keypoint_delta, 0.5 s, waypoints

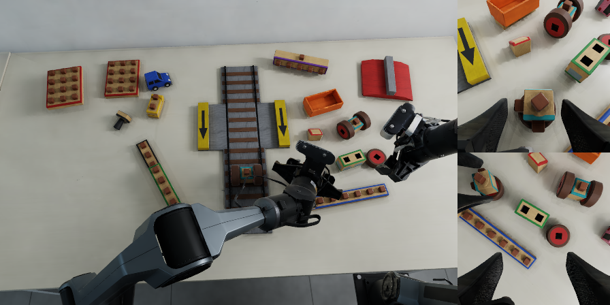R 360 691 321, -23 95 21, 66 -1 75, 77. L 199 781 327, 33 71 63, 89 -1 -46, 66. Camera 827, 0 90 43, 100 0 0

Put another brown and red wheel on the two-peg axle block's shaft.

R503535562557512453526512465 L496478493502502499494500502
